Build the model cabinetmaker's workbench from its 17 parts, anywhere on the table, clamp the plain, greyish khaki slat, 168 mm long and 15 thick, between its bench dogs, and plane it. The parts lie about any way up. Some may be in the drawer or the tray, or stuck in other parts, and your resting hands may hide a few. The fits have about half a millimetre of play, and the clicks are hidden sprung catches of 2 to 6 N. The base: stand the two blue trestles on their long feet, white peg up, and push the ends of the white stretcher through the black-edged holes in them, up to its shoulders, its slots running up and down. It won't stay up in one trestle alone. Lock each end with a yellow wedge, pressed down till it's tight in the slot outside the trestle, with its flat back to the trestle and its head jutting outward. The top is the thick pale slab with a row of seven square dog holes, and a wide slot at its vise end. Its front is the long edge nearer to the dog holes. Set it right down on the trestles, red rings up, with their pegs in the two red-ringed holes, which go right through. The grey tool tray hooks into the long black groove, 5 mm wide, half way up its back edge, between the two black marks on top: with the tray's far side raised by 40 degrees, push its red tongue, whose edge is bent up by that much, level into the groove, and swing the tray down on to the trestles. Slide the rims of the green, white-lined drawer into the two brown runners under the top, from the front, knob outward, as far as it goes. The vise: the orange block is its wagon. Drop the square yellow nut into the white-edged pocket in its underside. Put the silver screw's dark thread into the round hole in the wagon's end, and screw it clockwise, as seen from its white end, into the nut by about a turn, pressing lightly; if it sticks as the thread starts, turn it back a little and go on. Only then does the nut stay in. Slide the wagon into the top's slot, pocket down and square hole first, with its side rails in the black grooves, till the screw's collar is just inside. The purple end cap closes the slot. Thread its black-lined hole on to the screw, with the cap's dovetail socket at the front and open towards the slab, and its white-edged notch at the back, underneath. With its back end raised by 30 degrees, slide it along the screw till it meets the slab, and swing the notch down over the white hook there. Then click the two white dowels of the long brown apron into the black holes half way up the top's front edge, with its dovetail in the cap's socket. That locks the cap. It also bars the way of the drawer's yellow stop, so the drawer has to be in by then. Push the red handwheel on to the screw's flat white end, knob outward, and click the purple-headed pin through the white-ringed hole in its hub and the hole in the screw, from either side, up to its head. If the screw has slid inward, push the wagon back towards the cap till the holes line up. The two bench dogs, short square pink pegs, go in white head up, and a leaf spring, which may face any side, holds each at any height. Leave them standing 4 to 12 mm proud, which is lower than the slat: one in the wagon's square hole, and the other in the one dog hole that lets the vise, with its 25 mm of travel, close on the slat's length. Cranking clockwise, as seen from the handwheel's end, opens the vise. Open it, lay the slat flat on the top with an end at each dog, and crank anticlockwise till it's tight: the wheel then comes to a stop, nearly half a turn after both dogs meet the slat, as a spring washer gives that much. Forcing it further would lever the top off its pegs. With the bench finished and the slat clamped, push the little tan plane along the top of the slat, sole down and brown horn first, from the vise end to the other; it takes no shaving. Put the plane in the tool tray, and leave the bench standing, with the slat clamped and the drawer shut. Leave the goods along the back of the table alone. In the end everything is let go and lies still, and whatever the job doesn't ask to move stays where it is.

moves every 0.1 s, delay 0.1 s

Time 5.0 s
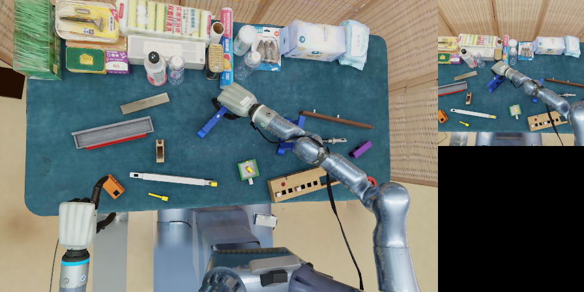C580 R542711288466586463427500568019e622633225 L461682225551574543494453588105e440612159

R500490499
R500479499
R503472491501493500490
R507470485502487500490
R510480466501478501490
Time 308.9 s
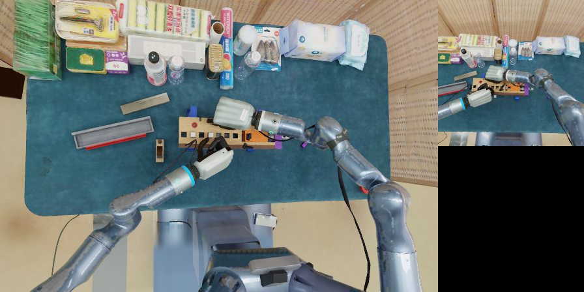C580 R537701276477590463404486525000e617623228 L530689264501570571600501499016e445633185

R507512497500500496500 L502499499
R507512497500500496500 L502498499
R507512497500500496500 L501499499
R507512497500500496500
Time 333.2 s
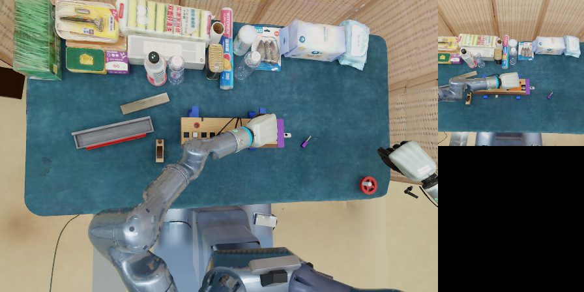C580 R667681250483598499433489573000e676595172 L564697269499600500599501516000e484608224

hold
L501503500
L501506500
L500508499
L499508499
L499505500
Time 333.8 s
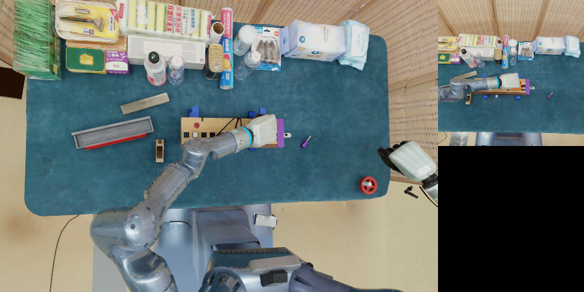C580 R667681250483598499433489573000e676595172 L564699269499600500599500515000e484609225

L499503499
L500502499
L500501499
L500495499
L500489500
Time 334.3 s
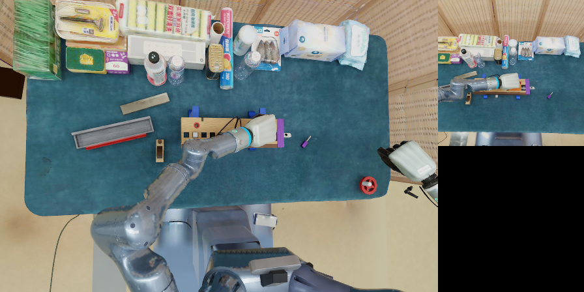C580 R667681250483598499433489573000e676595172 L564699269499600500599501515000e484610225

L500491501
L499497501
hold
hold
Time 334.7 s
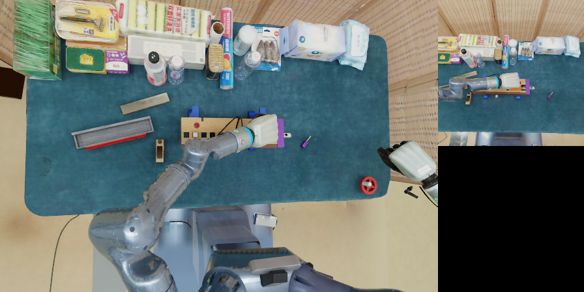C580 R667681250483598499433489573000e676596171 L564696269499600500599501515000e483607224

hold
R506507495499505500540 L498490500500499499500
R512513490498511501540 L497480500
R521523481496519502540 L475481497500497499500
R527529476496524503540 L454487493501496499500
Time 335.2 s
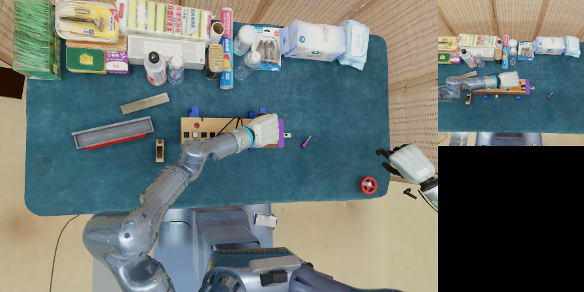C580 R670685247482598499441490580036e676596168 L562692268500600500599500516000e481604222

R530534471495527504540 L440492492500494500500
R529535471495528504531 L441491492500495499500
R529535471496529505517 L441492491501495499500
R528535471496529505507 L440494490501495500500
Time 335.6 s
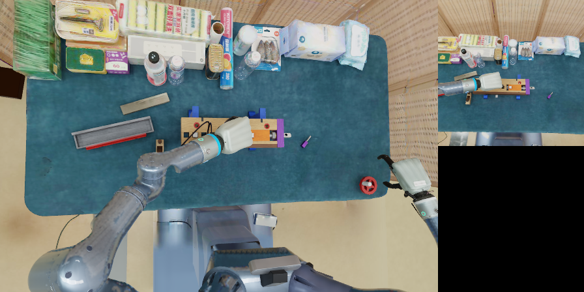C580 R684698236480598501475494597083e677601158 L539688264501600501597499523000e466598212

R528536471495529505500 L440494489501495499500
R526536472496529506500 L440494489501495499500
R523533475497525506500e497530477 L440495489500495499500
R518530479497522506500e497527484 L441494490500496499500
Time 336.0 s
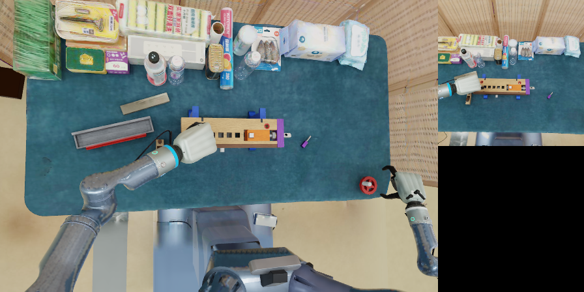C580 R697712225477597503515500599086e677611149 L514685260502600502595497530000e456594200

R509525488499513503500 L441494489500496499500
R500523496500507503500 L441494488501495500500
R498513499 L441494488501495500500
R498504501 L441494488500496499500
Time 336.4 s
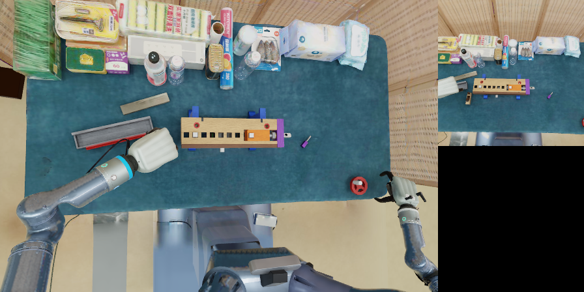C580 R701721220475597505530503595086e677619145 L489683255503600503593497537000e451593191

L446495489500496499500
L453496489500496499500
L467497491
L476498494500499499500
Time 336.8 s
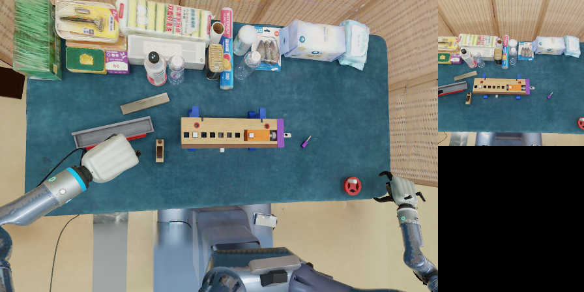C580 R701721220474597505531503595086e677620145 L467680252503600504590496543000e447597187

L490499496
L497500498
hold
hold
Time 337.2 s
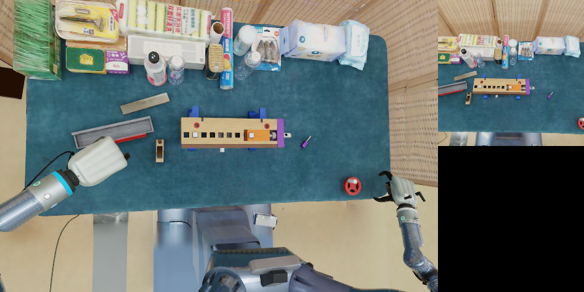C580 R701722220474596505531503595086e677620146 L463680250504600504590495543000e446599186

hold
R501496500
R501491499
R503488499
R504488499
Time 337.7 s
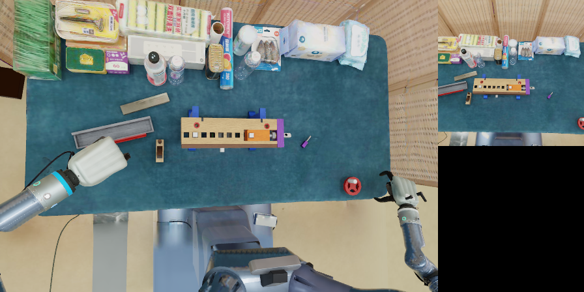C580 R700720220474596505531503595086e677618145 L463680250504600504590495543000e446599186

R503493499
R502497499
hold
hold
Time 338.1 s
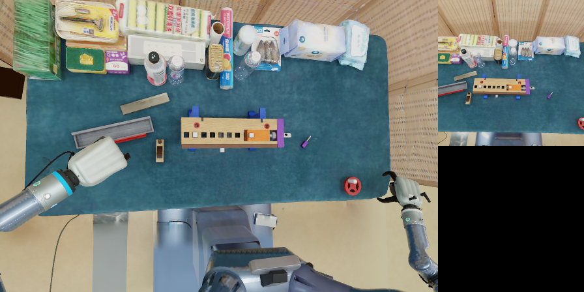C580 R701717220474596505531503595086e677616145 L463680250504600504590495543000e446599186

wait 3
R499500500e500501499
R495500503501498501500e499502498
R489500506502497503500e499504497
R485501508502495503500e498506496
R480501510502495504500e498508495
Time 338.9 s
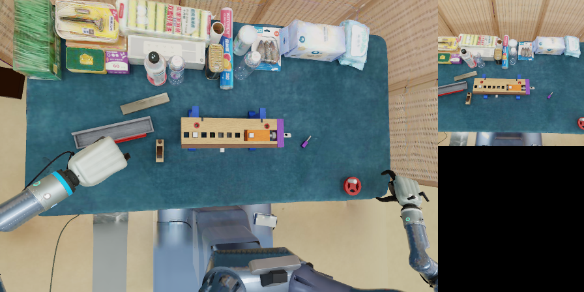C580 R698717222471596506528502596086e676617144 L463680250504600504590495543000e446599186

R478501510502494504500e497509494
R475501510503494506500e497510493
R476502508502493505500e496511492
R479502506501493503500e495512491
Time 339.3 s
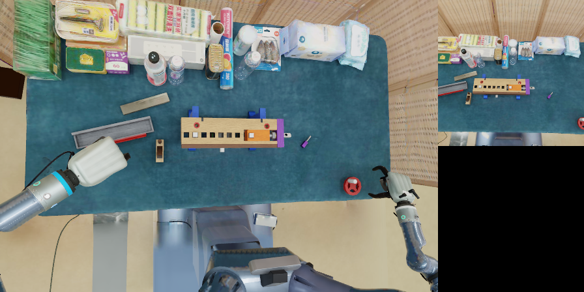C580 R689717226463593507521501598086e675620142 L463680250504600504590495543000e446599186

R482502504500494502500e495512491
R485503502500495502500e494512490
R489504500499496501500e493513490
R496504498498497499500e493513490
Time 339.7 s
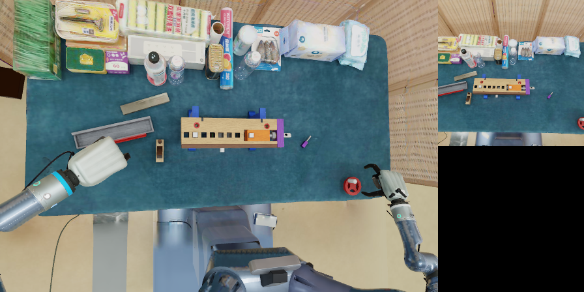C580 R682718227458591504513501599086e673625137 L463680250504600504590495543000e446599186

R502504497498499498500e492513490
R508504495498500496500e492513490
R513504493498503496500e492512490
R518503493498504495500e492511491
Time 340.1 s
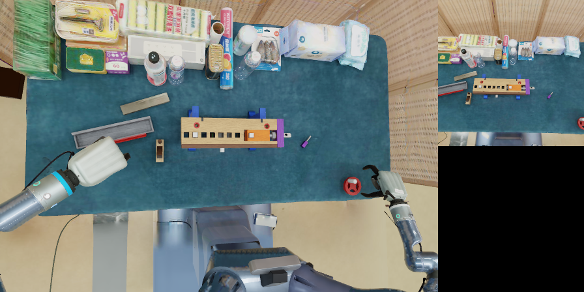C580 R684719226462592502514504599086e670630133 L463680250504600504590495543000e446599186

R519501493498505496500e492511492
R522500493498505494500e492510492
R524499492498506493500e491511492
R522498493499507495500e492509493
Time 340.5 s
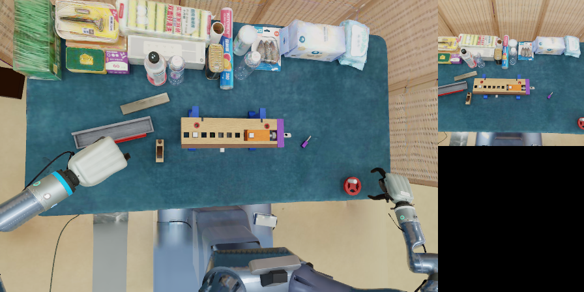C580 R692719223467594503521505598086e667633131 L463680250504600504590495543000e446599186

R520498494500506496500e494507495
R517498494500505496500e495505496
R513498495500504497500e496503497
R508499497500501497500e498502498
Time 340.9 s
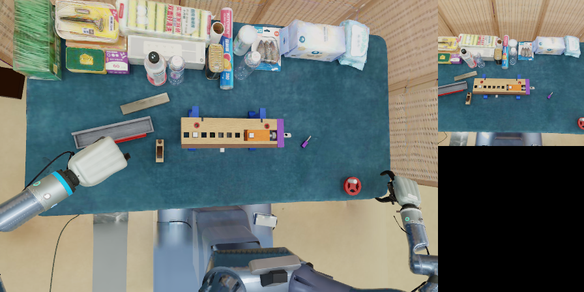C580 R700718221472596505530504595086e665636129 L463680250504600504590495543000e446599186

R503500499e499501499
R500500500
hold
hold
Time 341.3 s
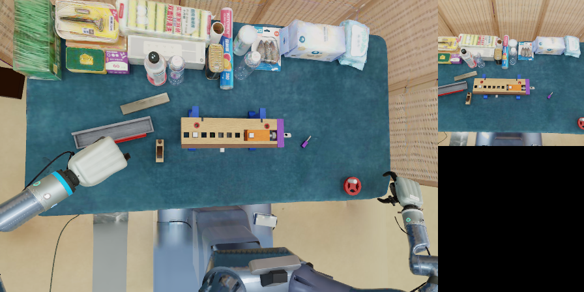C580 R701717220474596505531503595086e665635128 L463680250504600504590495543000e446599186

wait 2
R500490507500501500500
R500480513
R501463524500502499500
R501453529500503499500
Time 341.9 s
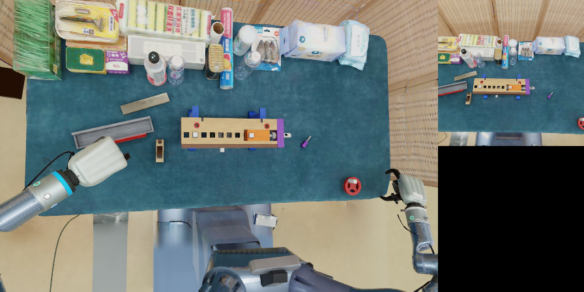C580 R701710225474596506533503594086e667633131 L463680250504600504590495543000e446599186

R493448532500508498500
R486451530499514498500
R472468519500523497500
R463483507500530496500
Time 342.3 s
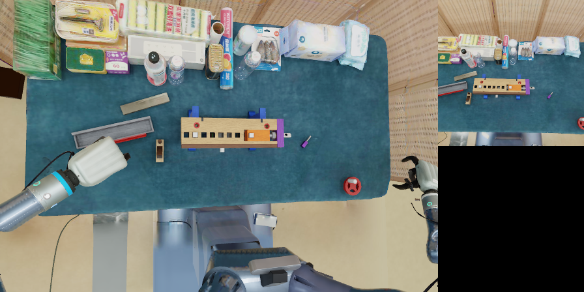C580 R696691237478597511550502586086e672634143 L463680250504600504590495543000e446599186

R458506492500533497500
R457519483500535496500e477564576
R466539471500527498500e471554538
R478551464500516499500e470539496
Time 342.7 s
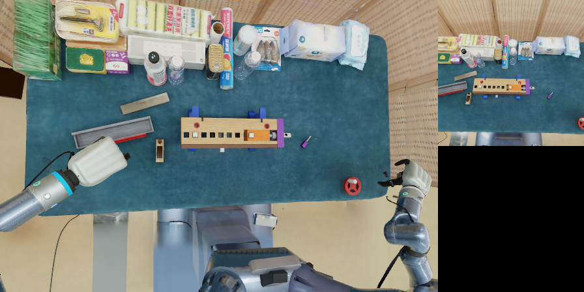C580 R682698232487597519580499560086e668652158 L463680250504600504590495543000e446599186

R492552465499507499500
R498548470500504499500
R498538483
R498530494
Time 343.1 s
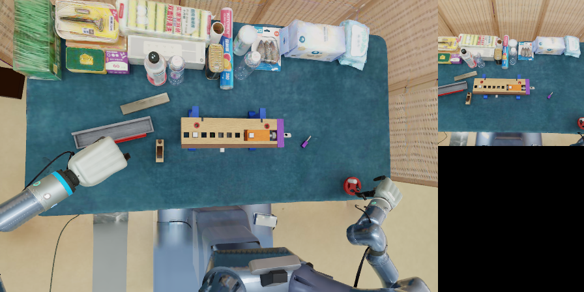C580 R680718220489598519585499553086e660661153 L463680250504600504590495543000e446599186

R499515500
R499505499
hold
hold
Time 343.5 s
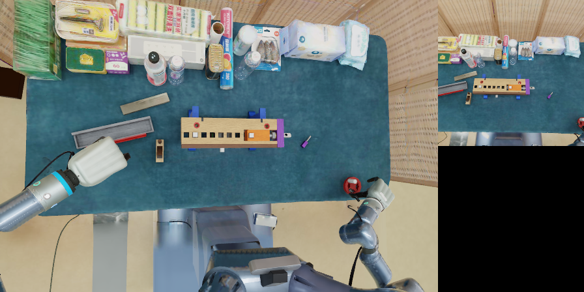C580 R680722220489598519584498554086e658662151 L463680250504600504590495543000e446599186

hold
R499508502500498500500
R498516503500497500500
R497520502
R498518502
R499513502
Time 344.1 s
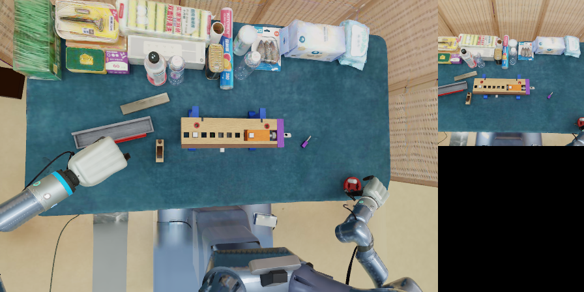C580 R680727221489598519583498556086e657663151 L463680250504600504590495543000e446599186

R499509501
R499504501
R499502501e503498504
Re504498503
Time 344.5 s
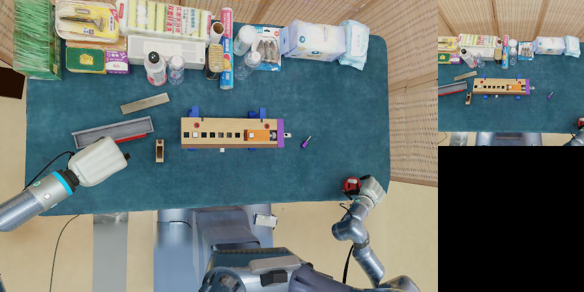C580 R679731221488597520583498556086e656664152 L463680250504600504590495543000e446599186

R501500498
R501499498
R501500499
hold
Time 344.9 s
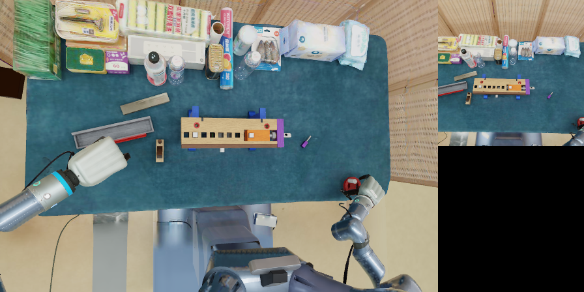C580 R679731221489597519583499556086e656664152 L463680250504600504590495543000e446599186

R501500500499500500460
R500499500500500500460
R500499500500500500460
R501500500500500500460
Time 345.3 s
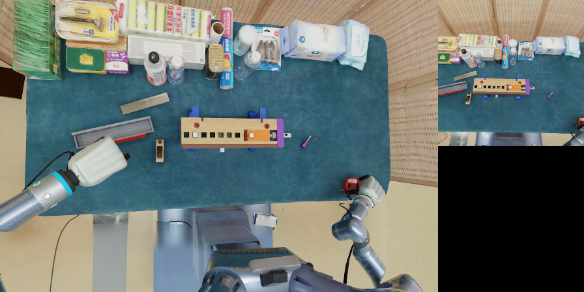C580 R679731221489598519583499556071e657663152 L463680250504600504590495543000e446599186

R500500500500500500460
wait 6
R500490500 L512502502
R500480500 L524503504
R495475506502499505490 L540502508500501500500
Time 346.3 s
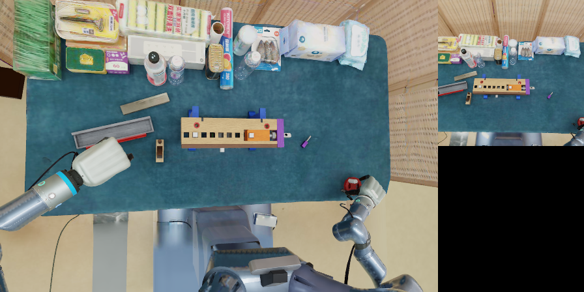C580 R679728221488598519583499556071e657663152 L467681250504600503590495543000e447598186

R487476511503498510490 L549503510500502500500
R475480520506495518490 L555504511
R466484527507494524490 L555505512500501501500
R462486530508493527490 L555505512500502500500
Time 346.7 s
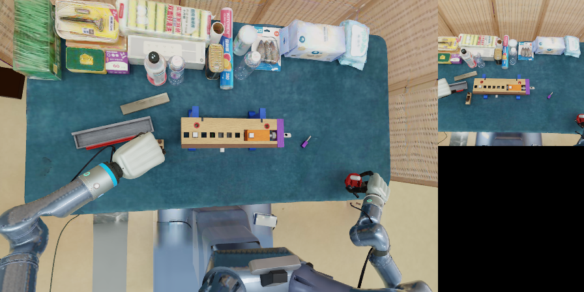C580 R669719228464590523578515561071e663657151 L491683254505600502591495540000e449594189

R460487532509492528490 L555505511
R460487531508492528490 L557506510500502500500
R461488531508493528490 L557505510
R461488532508493529490 L557506511499502500500
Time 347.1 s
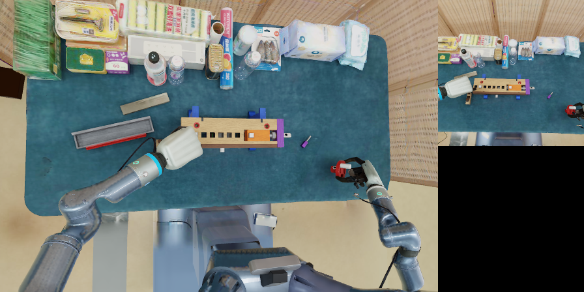C580 R652714241429565526560536572071e668651151 L514685259505600503593494537000e452596196

R461488532509493529490 L557506510
R461487533509494529490 L557506510500502500500
R461487533509494529490 L558506508499502500500
R461487533508494529490 L558507509499502500500
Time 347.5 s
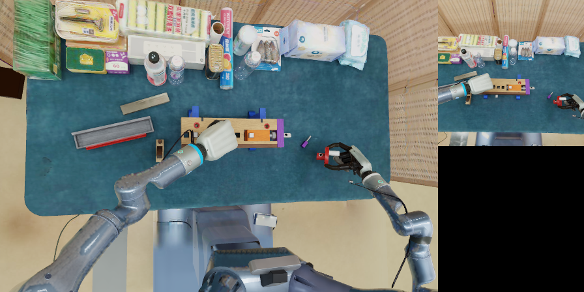C580 R634710253406528521532546582071e670648156 L538688263505600501594495534000e458604207

R462487533508495530490 L558507509
R466488532507497528490 L557508509499502500500
R466487531506498529490 L558508508
R472490523504498523490 L551512507500502500500
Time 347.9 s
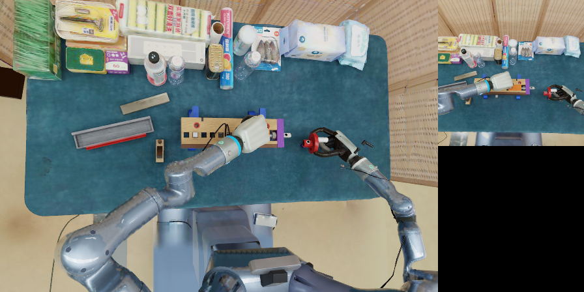C580 R622706264401496513510545589071e667653165 L559690267506600501595494532000e467614217

R478493516502499518490 L544517504499502500500
R489497508501499509490 L523521503
R496499503500500503490 L507523500
L499518500
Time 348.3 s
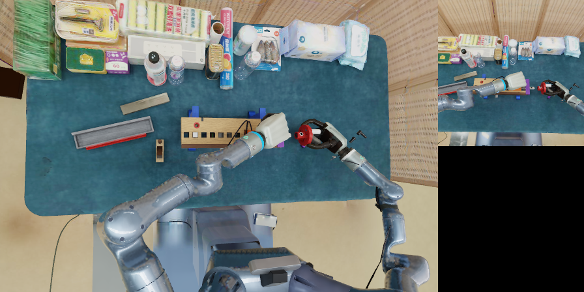C580 R614704269403477510499543590071e660661172 L573697269506600500595494530000e478623223

L499510499
L501503499
hold
hold
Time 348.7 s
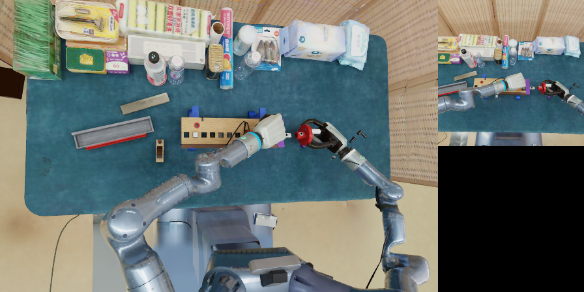C580 R614704269403477510499543590071e660661173 L573701269506600500595494530000e479627222

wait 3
L499502500
L499502500
L498503499
L498503499
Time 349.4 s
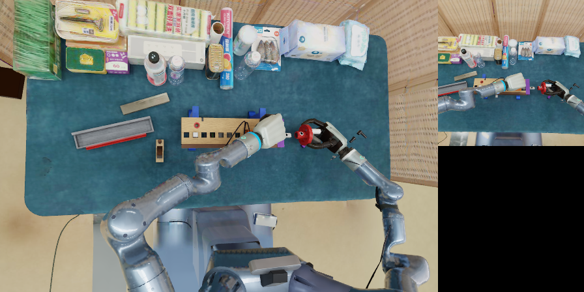C580 R615704269403477511500543590071e660661172 L573701269506600500595494530000e479627222

L498503499
L498503499
L498503499
L498504499
L498504499
L498504499
L498504499
L498504499
L497504499
L497504499
L497504499
R496500500499501499490 L497505499
R492500500498501497490 L497505499
R490500498498500495490 L497505499
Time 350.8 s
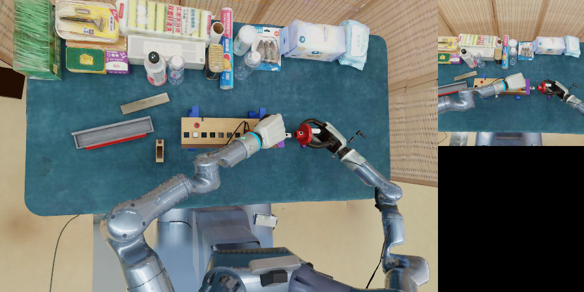C580 R613704269403477512501545590071e660661172 L573701269507600500595493530000e479627222

R492500499498500495490 L497505499
R496501499499499497490 L497505499
L497506499
L496506499
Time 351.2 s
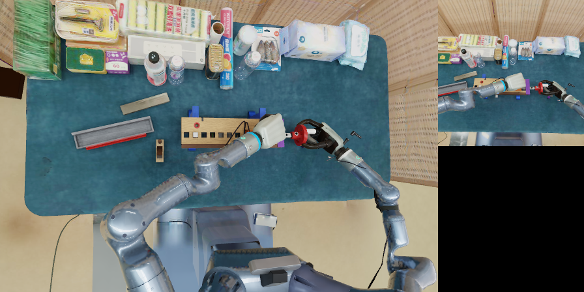C580 R610704269403481513503547588071e662659171 L573701269507600500595493530000e478627222

L496506498
L496506498
L496505499
L496505499
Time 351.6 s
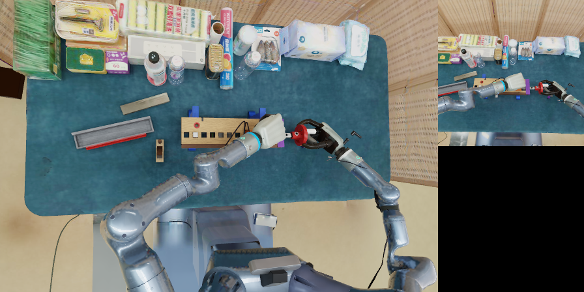C580 R610704269403482513503547588071e662659171 L573701269507600501595493530000e478628222

L497505499
R498500500 L497505499
R495500500 L496506499
R493500500 L496506499
R492500500 L496506499
R492500500 L496505499
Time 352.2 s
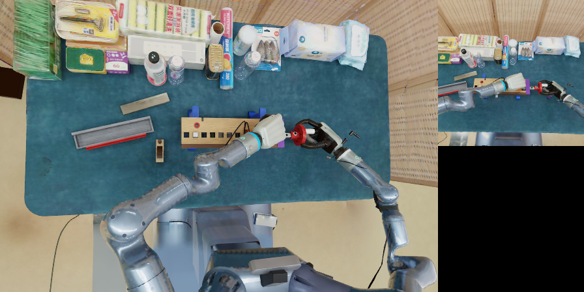C580 R608704269403481513503547588071e662659171 L573701269507600501595493530000e478628222

R492500500 L496505499
R495500501 L496506499
R498501501 L496506499
L496505499
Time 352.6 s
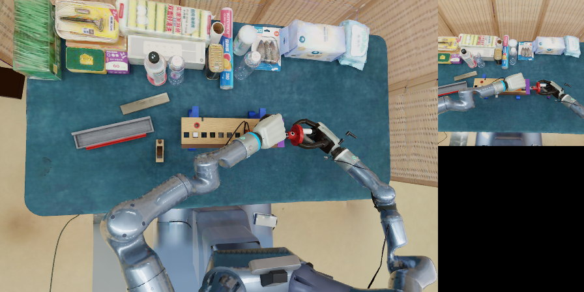C580 R606704269402482512502547588071e662659171 L573701269507600501595493530000e478628222

L496505499
L496506499
L496506498
L496505498
L496505499
R498500499504500499490 L496506499
R496500499508500499490 L496506499
R494500498509500501490 L497505499
R493500498508500502490 L497505499
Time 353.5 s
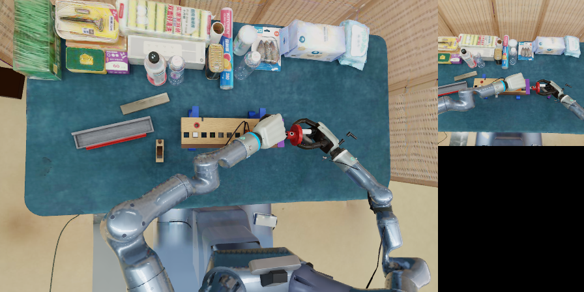C580 R606704269402483510503539592071e659662169 L573701269507600501595493530000e478628222

R492500498508500502490 L496506499
R490500497508499502490 L496506498
R489500497508499502490 L497506498
R493500497509500502490 L496506499
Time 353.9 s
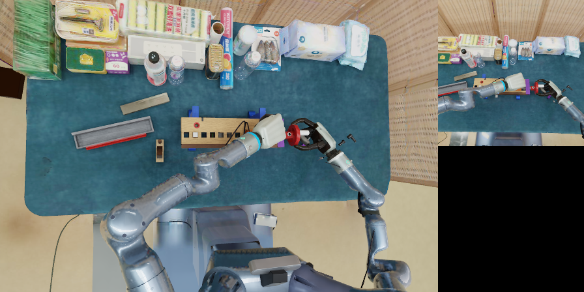C580 R603704269402481508502526596071e651669166 L573701269507600501595493530000e478628222

R494500498509500502490e489507497 L496505499
R493500498508499502490e492504499 L497505498
R495500498507500502490 L496505498
R495500498508500501490 L496505499
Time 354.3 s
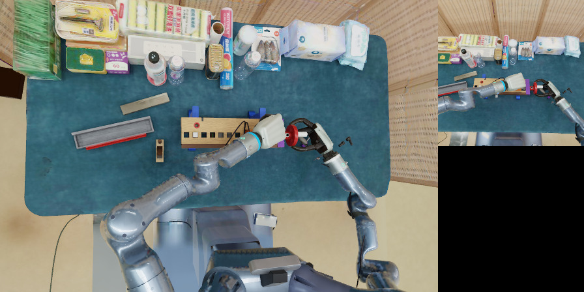C580 R602704268402480505502513599071e646672165 L573701269507600501595493530000e478628222

R495500498505499501490 L497505499
R495500498 L497506498
R498500499500499500490 L496506498
R500500500500500500490 L497506498
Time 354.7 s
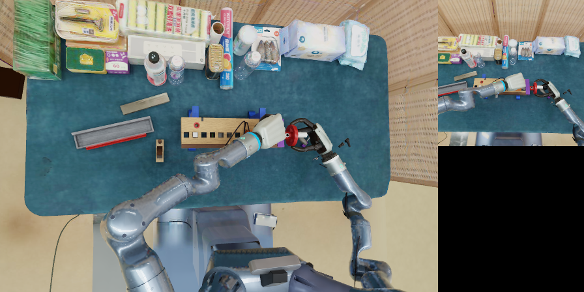C580 R602704268402479504503507600071e643674165 L573701269507600501595493530000e478628222

Re508496499 L497505499
Re508496499 L497505499
L497505498
L496505498
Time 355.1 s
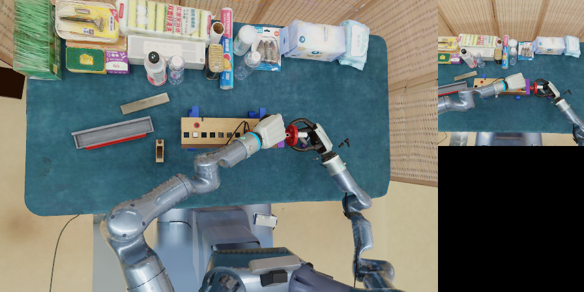C580 R602704268402478505503507600071e644673165 L573701269507600501595493530000e478628222

L496505499
L497505499
L497506498
L496506498
R500500499500500500527 L497505498
R500500500500500500527 L497505499
R500500500500500500521 L497505499
